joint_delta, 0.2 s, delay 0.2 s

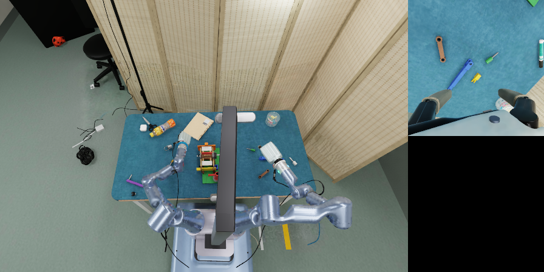R joints -9 -44 52 -124 89 -35 147, 367 -303 270, 33 -4 -94, 80 55 25, 64, tips -5 55 135, -4 138 143, -12 86 85, -30 86 81, -49 91 78. L joints -47 -105 -54 -69 14 38 124, 547 198 59, 8 26 -96, 97 -26 1, 33, tips -8 67 135, -6 123 142, 5 86 85, 23 87 81, 41 93 78. Camera -154 43 1403, 49 1 -87, -1 -100 -1

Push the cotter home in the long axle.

R500500500500500500500505t500500500i500499500r500500500l500500500 L500482497526525486486498t500500500i500500500m500500500
